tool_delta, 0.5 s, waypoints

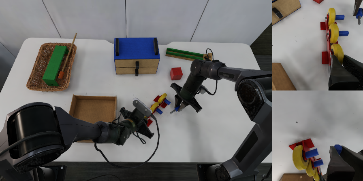R 219 673 279, -17 94 -31, 54 -17 -82, 15. L 54 671 224, 45 75 49, 74 -1 -67, 18. Camera 733, 3 88 47, 100 -3 0

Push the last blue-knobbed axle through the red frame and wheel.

R421515539495460600485 L500500500500500500482
